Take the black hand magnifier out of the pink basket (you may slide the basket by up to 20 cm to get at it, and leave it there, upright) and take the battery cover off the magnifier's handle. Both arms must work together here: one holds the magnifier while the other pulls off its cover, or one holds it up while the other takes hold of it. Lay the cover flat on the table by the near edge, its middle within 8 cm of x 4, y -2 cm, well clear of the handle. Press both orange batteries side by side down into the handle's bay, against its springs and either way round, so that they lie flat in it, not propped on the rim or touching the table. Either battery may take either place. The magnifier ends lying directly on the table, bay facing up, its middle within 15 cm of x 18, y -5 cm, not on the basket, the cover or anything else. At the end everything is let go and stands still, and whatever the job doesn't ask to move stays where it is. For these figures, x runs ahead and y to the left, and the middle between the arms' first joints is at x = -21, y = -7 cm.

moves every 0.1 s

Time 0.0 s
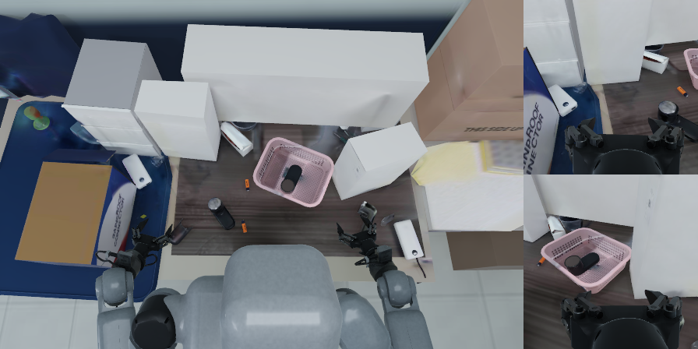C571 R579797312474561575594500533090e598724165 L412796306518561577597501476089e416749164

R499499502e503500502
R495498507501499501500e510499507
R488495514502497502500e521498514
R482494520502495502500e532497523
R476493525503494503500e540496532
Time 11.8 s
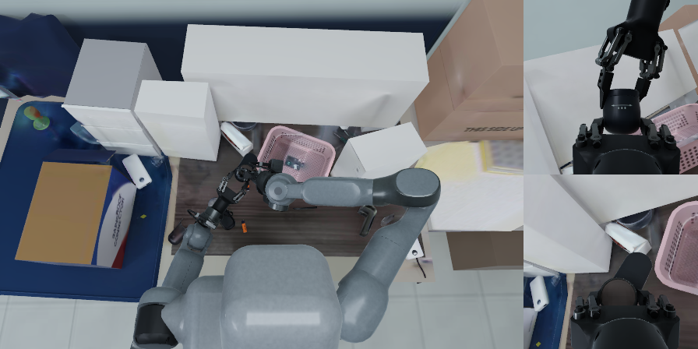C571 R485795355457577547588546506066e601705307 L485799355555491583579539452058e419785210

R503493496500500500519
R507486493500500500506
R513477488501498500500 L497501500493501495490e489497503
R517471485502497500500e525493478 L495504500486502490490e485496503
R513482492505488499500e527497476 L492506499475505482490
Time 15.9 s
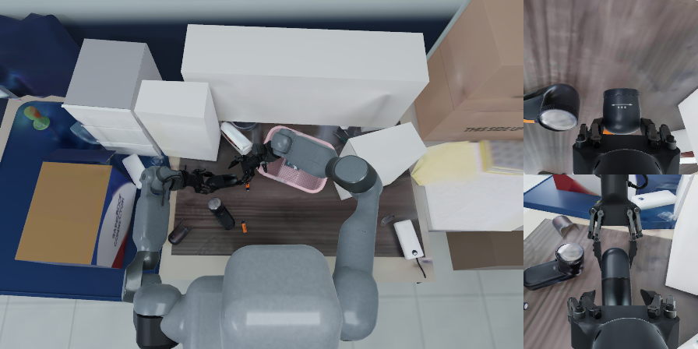C571 R467831360433571479470500595075e570721320 L455834356561577518473498596058e408782251

R497513498500499500494
R495519498
R496517496
R496511496500499500500
R498504499501499500460
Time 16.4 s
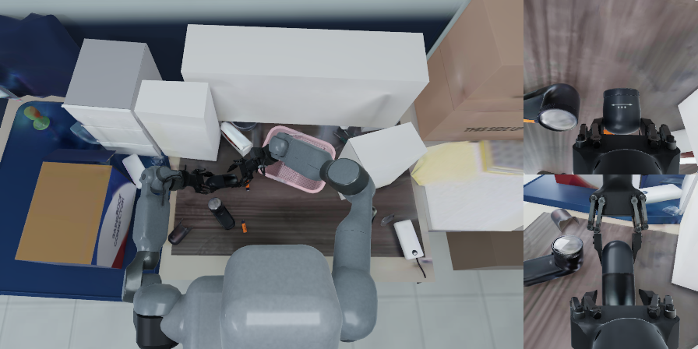C571 R465837359434572478468499595066e567726320 L455834356561577518473498596058e408782251

R499502500500500500460
R500500500500500500460e504505498
R499500499500500500460e504506498
R500501499499501500460
R502501500499501500460
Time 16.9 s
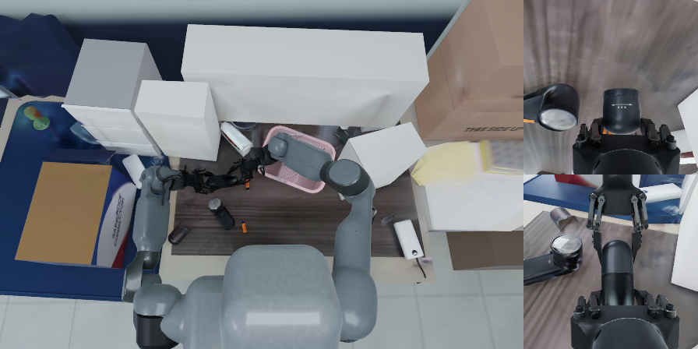C571 R465837359434572478468499595055e567727319 L455834356561577519473498596058e408782251

R505503501 Le505502500
R508504501 Le505502500
R511505502
R513506503
R513506503
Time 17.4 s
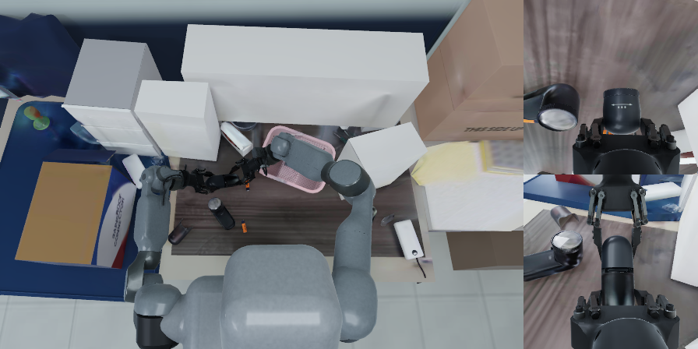C571 R467838360433571478468499595055e568728319 L455834356560578518473498596058e409783251

R509504502
R504502500
R504501500e505505497
R503501500e505505497
R502501500
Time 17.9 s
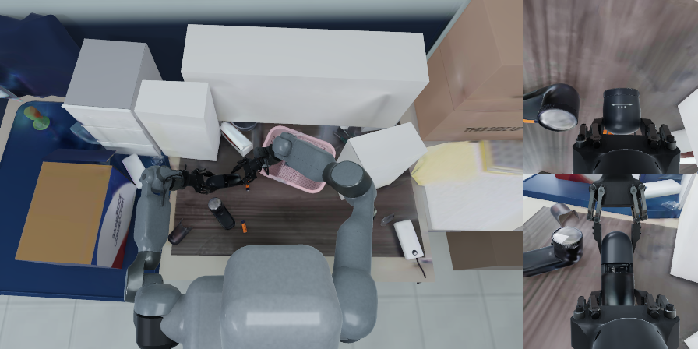C571 R469839360434572478468499595055e569729318 L455834356560578518473498596058e409783251

hold
hold
R505495501
R509489502
R516479495501499498490
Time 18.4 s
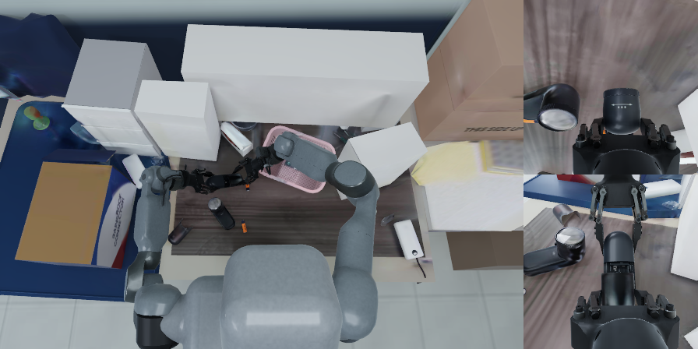C571 R472837359434572478468500595055e572727318 L455834356560578518473498596058e409783251

R520473488502499496490
R520479468503499493490
R519488451504499490490
R516493436503498489490
R514493435504498489490
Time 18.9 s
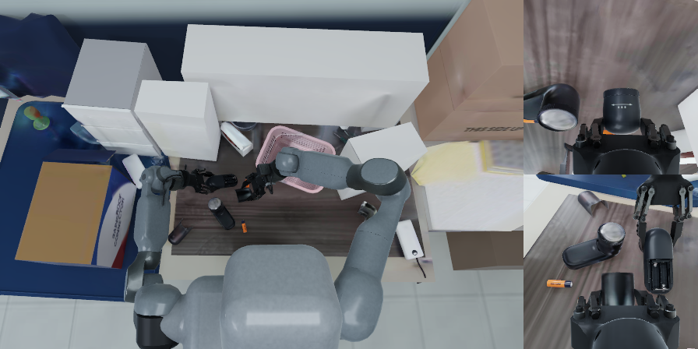C571 R482832339448584482468500595055e586712316 L455834356560578518473498596058e409783251

R514494432504497489490
R514494428503497488490
R514496431503498488490e498479501
R511497434503497490490e489481506
R510509445503497492490
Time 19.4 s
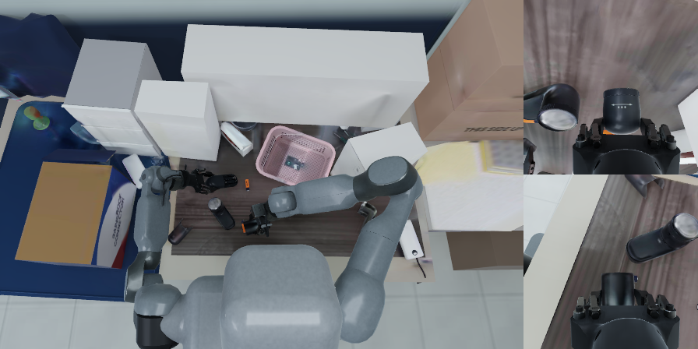C571 R490833307467594488467500594055e588704315 L455834356560578518473498596058e409783251

R506519453501497495490
R504527466e479510510
R501530477e475507511
R502521492
R500511497
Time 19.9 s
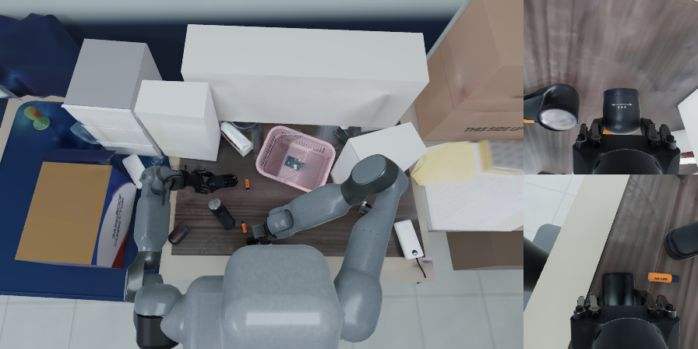C571 R493844294471595487465502594055e581707318 L455834356560578518473498596058e409783251

R497503501501500500515e487493505
R498501501501500500515e485489506
R500500501501499500513
R498499502
R497499501
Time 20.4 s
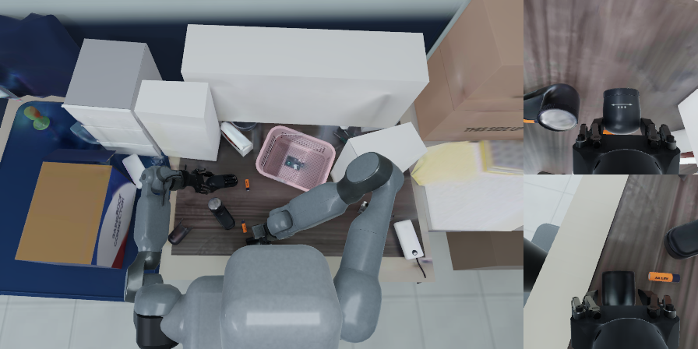C571 R493845294471595488465501594069e577706320 L455834356560578518473498596058e409783251

R497499501
R498499501
R498499501
hold
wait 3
R500490500
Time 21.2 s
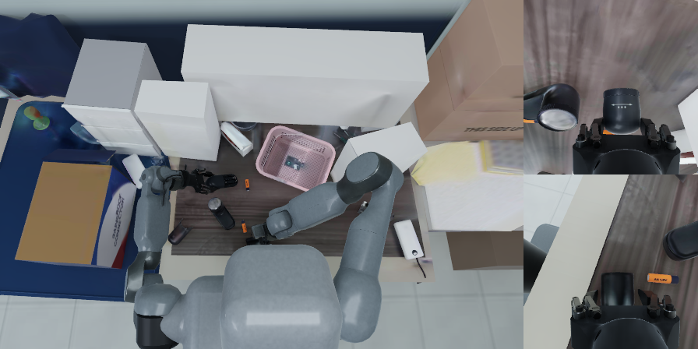C571 R492844295470595488465501594069e577705319 L455834356560578518473498596058e409783251

R500480500
R499471504500509500462e505476497
R497468508500518500462e507476496
R496477510500526500473
R493486511500532500491
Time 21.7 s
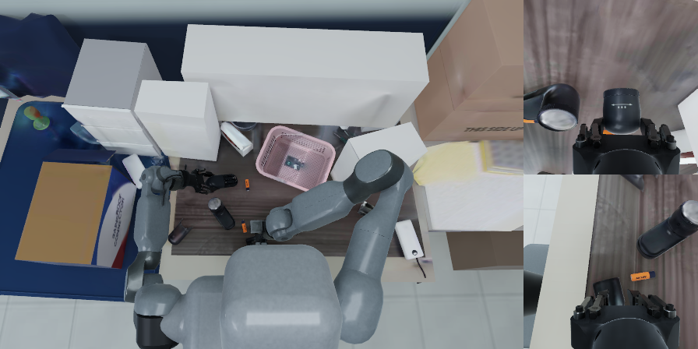C571 R491832299468595499495500600032e580700318 L455834356560578518473498596058e409783251

R492493508499537500500e503517500
R491494507498538501500e493516503
R491498508499537500500
R490502508499538500500
R489507504498536501500
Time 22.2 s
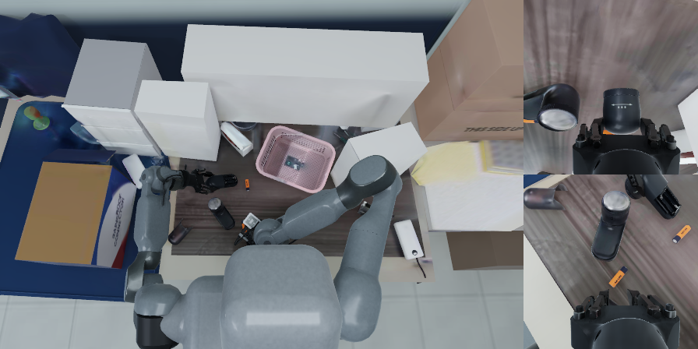C571 R488830307475595520562500578031e578712319 L455834356560578518473498596058e409783251

R489510505499535501500
R489512506499535500500
R487512505498535501500
R489509503499526501500
R492507501499517500500
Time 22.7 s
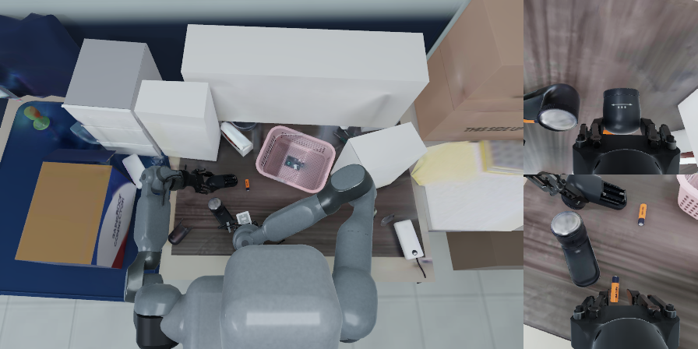C571 R485834311489594531595501532031e569729318 L455834356560578518473498596058e409783251

R496505499499508500500
R498503499
R501502499
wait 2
R500506501
R499511502499502500500
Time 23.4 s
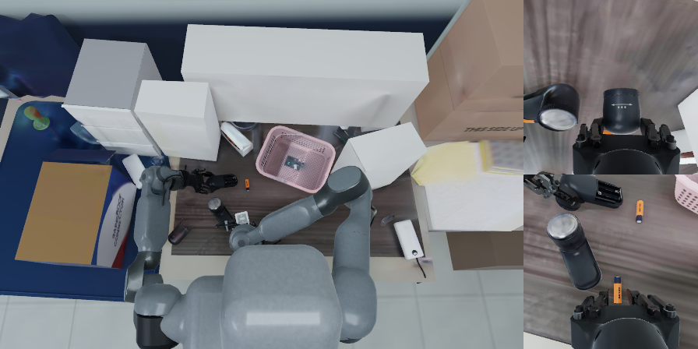C571 R484836311490595531596501527031e567732318 L455834356560578518473498596058e409783251

R499518502
R498524501500502500500
R500520500
R501513498
R500505499500499500468
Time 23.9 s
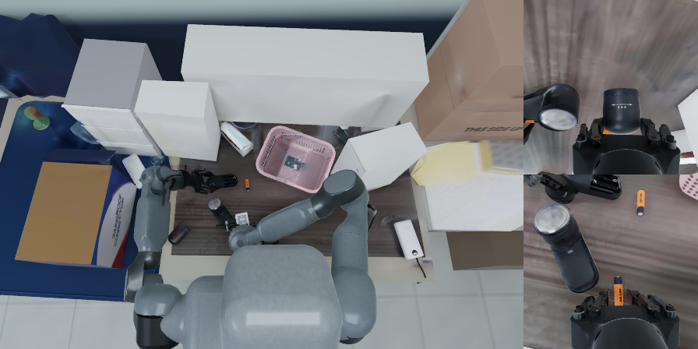C571 R484844312491595531597501525026e565736317 L455834356560578518473498596058e409783251

R500502500500499500468
R500501500500500500480
R500501500500500500487
R500501500500500500487
R500501500500500500487
R500492500
R500482501
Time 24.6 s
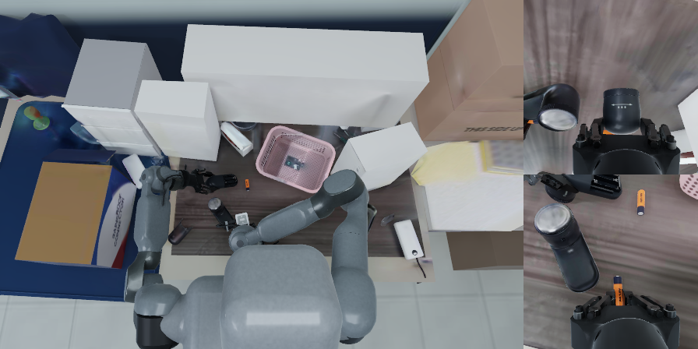C571 R484843312491595531597501525013e566734317 L455834356560578518473498596058e409783251

R497471509501491501490
R496467517502483502490
R497475529503475504490
R496483535503469504490
R502489541504467503490
